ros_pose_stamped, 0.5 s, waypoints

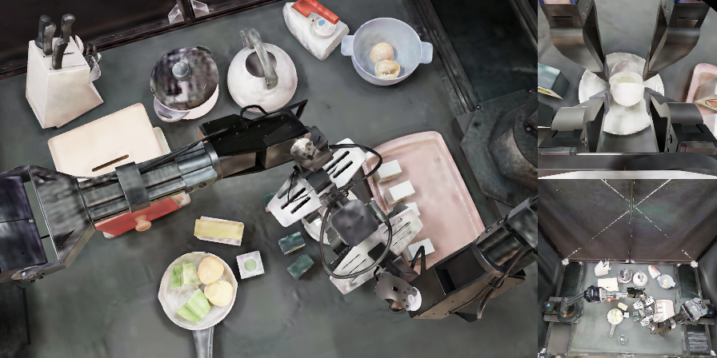R -8 -138 24, 64 15 -75, 37 -92 13, 35. L 16 -126 29, -28 -23 -93, 36 -92 12, 36. Camera -94 -8 709, 25 -6 -97, -30 -95 -2
right_pose: {position: {x: -0.0081, y: -0.1383, z: 0.0235}, orientation: {x: -0.914, y: -0.201, z: -0.353, w: 0.005}}
right_gripper: {position: 0.0354}
left_pose: {position: {x: 0.0163, y: -0.1259, z: 0.0294}, orientation: {x: 0.968, y: 0.173, z: -0.160, w: 0.089}}
left_gripper: {position: 0.0355}

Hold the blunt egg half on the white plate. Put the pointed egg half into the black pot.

right_pose: {position: {x: -0.0080, y: -0.1383, z: 0.0235}, orientation: {x: -0.914, y: -0.201, z: -0.353, w: 0.005}}
right_gripper: {position: 0.0238}
left_pose: {position: {x: 0.0178, y: -0.1244, z: 0.0287}, orientation: {x: 0.968, y: 0.173, z: -0.158, w: 0.087}}
left_gripper: {position: 0.0242}
